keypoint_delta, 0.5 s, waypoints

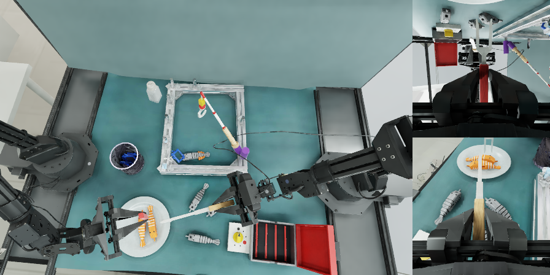R 36 714 56, -87 43 -25, -27 1 96, 15. L -175 661 22, 87 42 27, -29 -1 96, 13. Camera 802, 1 93 36, 100 -1 0

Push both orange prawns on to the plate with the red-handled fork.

R497484501494496516502496487 L485465510453573477451568505
